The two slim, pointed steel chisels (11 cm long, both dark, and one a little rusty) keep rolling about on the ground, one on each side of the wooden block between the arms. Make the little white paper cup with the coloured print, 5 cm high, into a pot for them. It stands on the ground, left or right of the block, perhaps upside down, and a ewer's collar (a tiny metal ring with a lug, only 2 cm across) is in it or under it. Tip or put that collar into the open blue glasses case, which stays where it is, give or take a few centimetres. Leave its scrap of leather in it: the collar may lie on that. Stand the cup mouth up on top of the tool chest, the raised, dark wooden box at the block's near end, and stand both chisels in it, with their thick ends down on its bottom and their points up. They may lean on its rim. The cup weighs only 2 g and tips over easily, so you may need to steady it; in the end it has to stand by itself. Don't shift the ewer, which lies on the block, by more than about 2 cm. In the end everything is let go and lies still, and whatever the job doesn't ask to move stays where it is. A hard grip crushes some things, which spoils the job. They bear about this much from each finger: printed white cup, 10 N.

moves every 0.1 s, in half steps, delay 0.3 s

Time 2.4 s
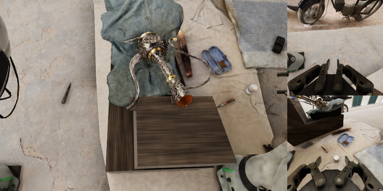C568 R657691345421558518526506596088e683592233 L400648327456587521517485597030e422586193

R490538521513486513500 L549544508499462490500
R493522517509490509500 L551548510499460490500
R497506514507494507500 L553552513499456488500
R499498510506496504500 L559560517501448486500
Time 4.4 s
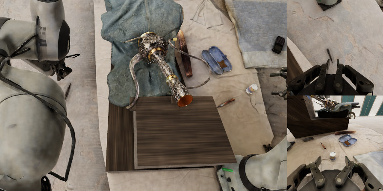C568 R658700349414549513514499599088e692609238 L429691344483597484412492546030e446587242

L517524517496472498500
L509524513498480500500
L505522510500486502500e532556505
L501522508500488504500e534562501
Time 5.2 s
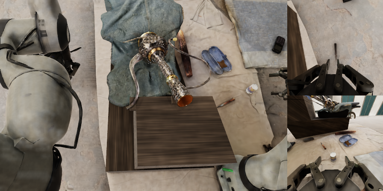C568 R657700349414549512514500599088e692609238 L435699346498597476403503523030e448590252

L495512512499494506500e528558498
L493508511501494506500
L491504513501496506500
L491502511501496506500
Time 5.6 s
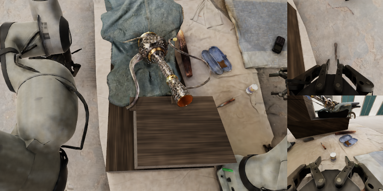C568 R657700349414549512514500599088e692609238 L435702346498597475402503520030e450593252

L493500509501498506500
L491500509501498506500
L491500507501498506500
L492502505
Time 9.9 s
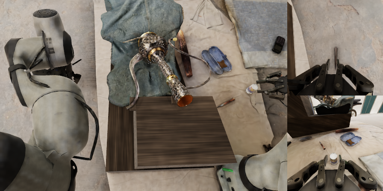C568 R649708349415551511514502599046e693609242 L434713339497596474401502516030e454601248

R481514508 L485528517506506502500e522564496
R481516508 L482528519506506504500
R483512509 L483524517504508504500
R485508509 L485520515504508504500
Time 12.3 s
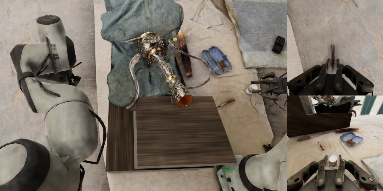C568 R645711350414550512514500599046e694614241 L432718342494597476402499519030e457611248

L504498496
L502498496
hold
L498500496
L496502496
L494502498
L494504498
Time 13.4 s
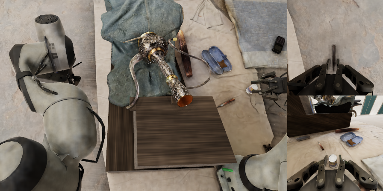C568 R645711350414550512514500599046e694614241 L432718341496597476402501519030e457609248

hold
R500500498500500500486
R500500500500500500486
R500498500500500500487
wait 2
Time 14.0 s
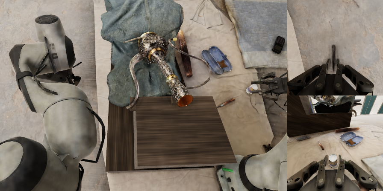C568 R645712350414550512514500599031e694614241 L432718341496597476402500519030e457609248

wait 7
R498500500
R498502500
R498504500
R498508500
R498510500
R498514500
R498516500
R498520500
R498522502
R500500500
hold
hold
hold
R500482500
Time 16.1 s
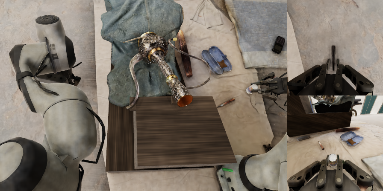C568 R645712350414550511514501599032e694613241 L432718341495597476402500519030e457609248

R500464500
R500442502500500496500
R500426504499500492500
R499434512496502480500
R495452518493500469500
R494480526492500457500
R495502534490500447500
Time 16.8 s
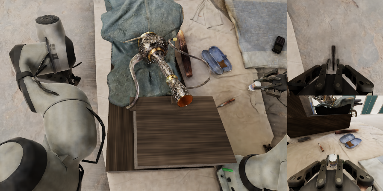C568 R646704352416553511513500599032e693609241 L432718341495597476402500519030e457609248

R497516538489498441500
R499520540489498441500
R503520540489498439500
R509520539491498439500
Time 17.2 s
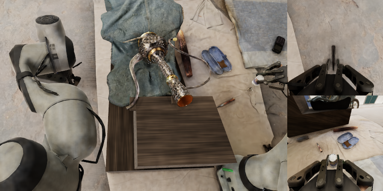C568 R645700357428569509513501599032e689598246 L432718341495597476402500519030e457609248

R511518535491498439500
R515516533493500439500
R518516528493500439500
R522518524493500439500
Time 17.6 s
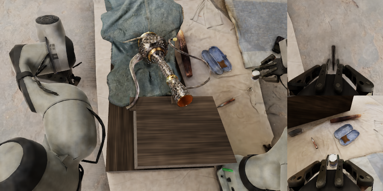C568 R644703363450586503512503599032e682585258 L432718341495597476402500519030e457609248

R523516518495502439500
R525514516495502439500
R525510512497502440500
R525508510497502440500
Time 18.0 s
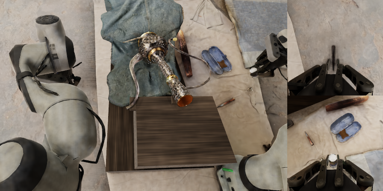C568 R645705367475597499513505599032e671574270 L432718341495597476402500519030e457609248

R523504510499500440500
R521500510499500442500
R519498510499500444500
R517496509497498444500
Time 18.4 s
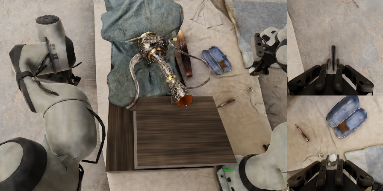C568 R647707368504600495515504599032e658567280 L432718341495597476402500519030e457609248

R517506513499498446500
R514516519498498450500
R512530521499498464500
R508540521500498478500
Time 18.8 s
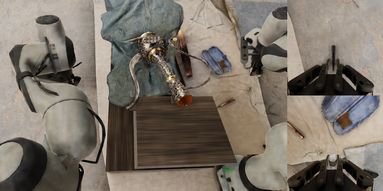C568 R648707368533594493514502599032e648564287 L432718341495597476402500519030e457609248

R504550520499500490500
R504556518
R501550516
R499548516
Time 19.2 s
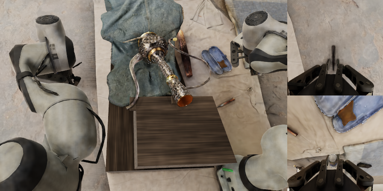C568 R649708369550586494513499599032e644565293 L432718341495597476402500519030e457609248

R497546516
R495544516
R495540516
R495540516
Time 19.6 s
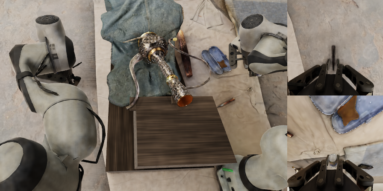C568 R650711369550586493514500599032e646568296 L432718341495597476402500519030e457609248

R495540514
R495536514
R495534514
R495530514
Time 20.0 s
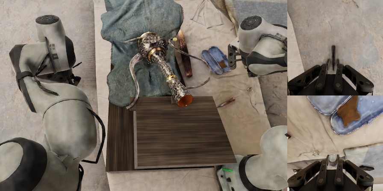C568 R650713369550586493514500599032e647569297 L432718341495597476402500519030e457609248

R495528514
R495526514
R497526514
R495526512
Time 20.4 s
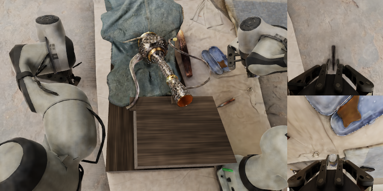C568 R650714369550586493514500599032e648570298 L432718341495597476402500519030e457609248

R493522507
R496516504
R498506500
hold
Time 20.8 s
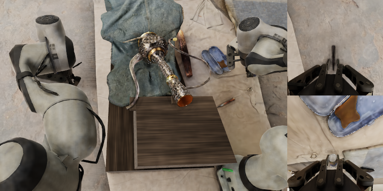C568 R649717371550587493514500599032e649572299 L432718341495597476402500519030e457609248

R502492498
R502490498
R502490498
R502490498
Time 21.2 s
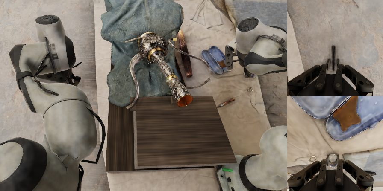C568 R649719371548587492514501599032e651574300 L432718341495597476402500519030e457609248

R502490498
R502490498
R502490498
R502490496
R502492496
R501496494
R501500492
R499502492
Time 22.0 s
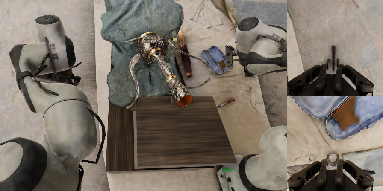C568 R649717372549587493514500599032e650574300 L432718341495597476402500519030e457609248

R499502494
R500502496
hold
hold
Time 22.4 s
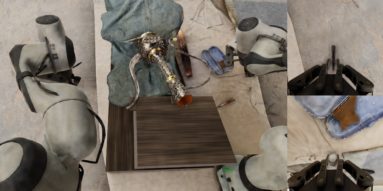C568 R649717371549587493514500599032e650573300 L432718341495597476402500519030e457609248

hold
R500500500500500500515
R500500500500500500515
R498500500500500500513
hold
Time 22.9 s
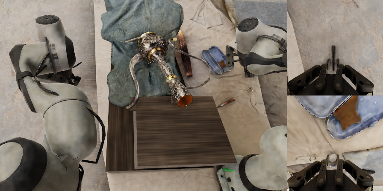C568 R649717371549587493514500599032e650573300 L432718341495597476402500519030e457609248

hold
hold
hold
hold
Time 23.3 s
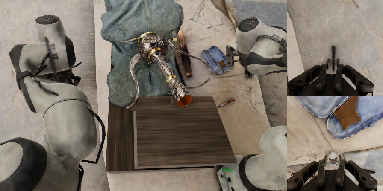C568 R649717371549587493514500599046e650573299 L432718341495597476402500519030e457609248

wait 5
R500490500
R500478500
R502452496500500504500
R503430492499500506500
R506418474500500520500
R511416463501498530500
R516430449502494542500
R523444438504492549500
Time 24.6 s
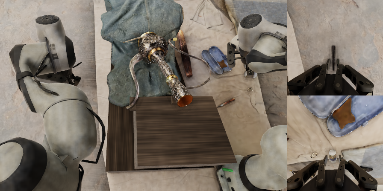C568 R648710371547588493515499599046e649569294 L432718341495597476402500519030e457609248

R524466430504488549500
R522482434504486545500
R515494447503486534500
R509496463504486528500
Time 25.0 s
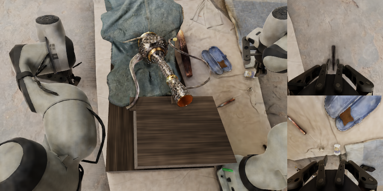C568 R651701363525597495512502599046e646560279 L432718341495597476402500519030e457609248

R502494480506486525500
R499492490506488523500
R496492498508490523500
R492492503508490523500
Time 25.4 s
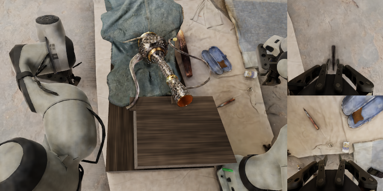C568 R655701353513599495506504600046e645557269 L432718341495597476402500519030e457609248

R487492507510490525500
R483492515510494523500
R479494516512492523500
R479496516512492523500
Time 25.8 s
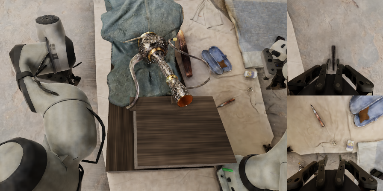C568 R658701348511599495501505600046e646556265 L432718341495597476402500519030e457609248

R479494516512492521500
R480494520510494519500
R480492524511496517500
R482490529511496517500
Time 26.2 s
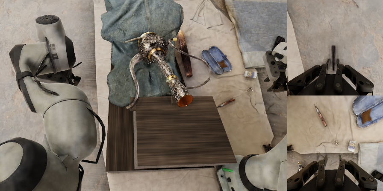C568 R658701347507600495499505600046e647557262 L432718341495597476402500519030e457609248

R482490529511496515500
R482490529511496515500
R484490525509498515500
R486492519507500513500
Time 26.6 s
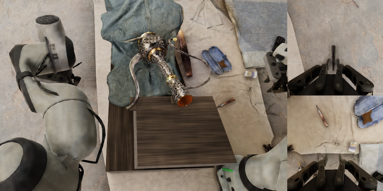C568 R657701347506600496497504600046e649557261 L432718341495597476402500519030e457609248

R491494515505500508500
R495496510
R498498504
hold
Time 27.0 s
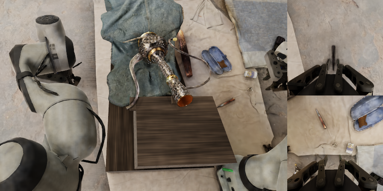C568 R656700349501600500496500600046e652559259 L432718341495597476402500519030e457609248

R504502496
R504502496
R504502494
R504502494
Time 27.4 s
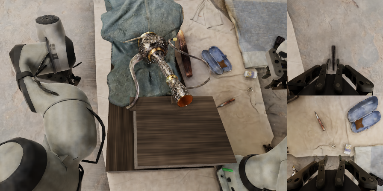C568 R655700350499600501496499600046e654559258 L432718341495597476402500519030e457609248

R504502494
R504502496
R504502496
R504502496
R504502498
R504502498
R504502498
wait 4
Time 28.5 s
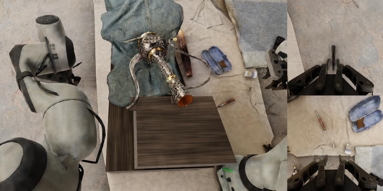C568 R655700350500600500496500600046e653559259 L432718341495597476402500519030e457609248

hold
hold
R498498504
R498498504
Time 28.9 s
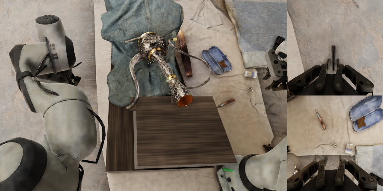C568 R656700349501600500496500600046e652559259 L432718341495597476402500519030e457609248

R494502503502512502500
R492506503500522502500
R488512501500536502500
R486518501500544500500
R488520499500550498500
R488522495498552496500
R489522493496554496500
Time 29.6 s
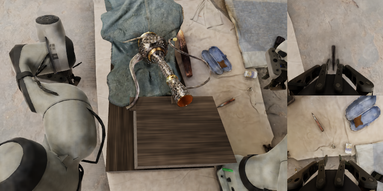C568 R654701350498600501510500599046e652559261 L432718341495597476402500519030e457609248

R491522493496554496500
R491522493498554496500
R489522493498554496500
R489522491498554496500
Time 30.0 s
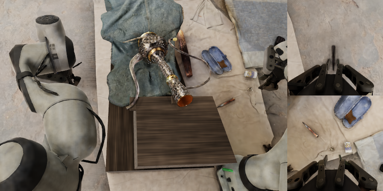C568 R652704351498600501536500593046e649558265 L432718341495597476402500519030e457609248

R487522491498554496500
R487522491498554496500
R485522491498554498500
R487526491498550498500
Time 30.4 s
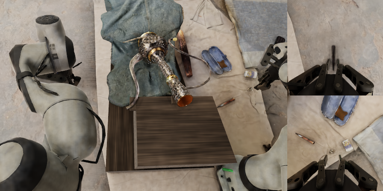C568 R650707351498600501560500580046e647557269 L432718341495597476402500519030e457609248

R487532491498546498500
R491534489498532498500
R493534489498520498500
R495532492500508498500
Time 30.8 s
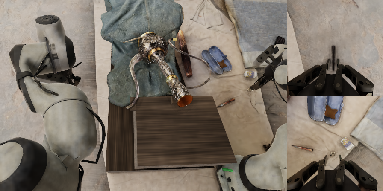C568 R648710351499600501579501561046e645558273 L432718341495597476402500519030e457609248

R495530494
R492528495500502502500
R488530495
R484532497
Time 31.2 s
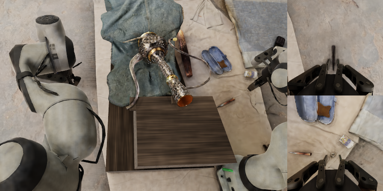C568 R649713350501600500585499553046e645559275 L432718341495597476402500519030e457609248

R484534499
R482530500501498506500
R484526503501498506500
R484522503501498506500
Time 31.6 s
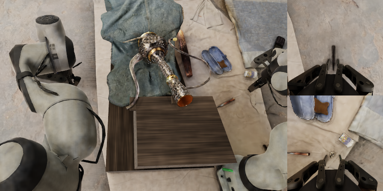C568 R649715349503600500585498552046e646559276 L432718341495597476402500519030e457609248

R486520503499498506500
R486518503499498506500
R486518503
R488516503
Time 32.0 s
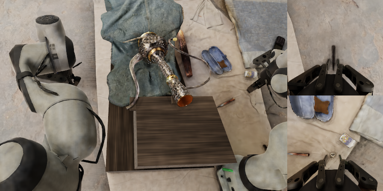C568 R649716349502600500585498553046e647560277 L432718341495597476402500519030e457609248

R492514503
R496510502
hold
hold
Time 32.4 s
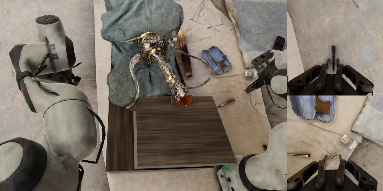C568 R647718350500600500585500553046e650561278 L432718341495597476402500519030e457609248

R504496496
R506494497
R504494496
R504494496
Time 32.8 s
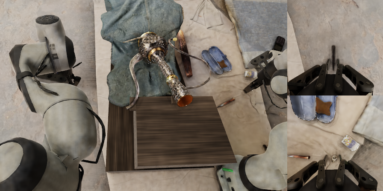C568 R646719350498600500585501553046e652563278 L432718341495597476402500519030e457609248

R502494496
R502494496
R502496496
R502496496
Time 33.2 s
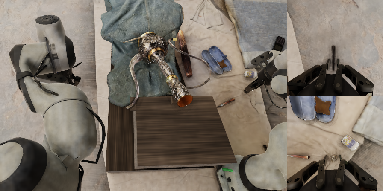C568 R647719350499600500585501553046e653563278 L432718341495597476402500519030e457609248

R504496496
R504496496
R504496496
R502496496
R500498496
R498500496
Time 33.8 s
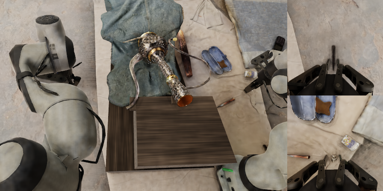C568 R647718350499600500585501553046e652562278 L432718341495597476402500519030e457609248

R498500496
hold
hold
hold
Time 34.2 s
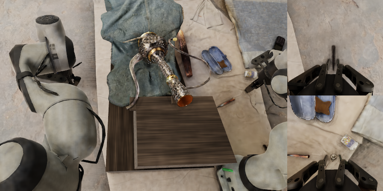C568 R647718350500600500585500553046e651562278 L432718341495597476402500519030e457609248

hold
R498502502502500500460
R498506502502500500460
R498506502502500500460
R500508502502500500473
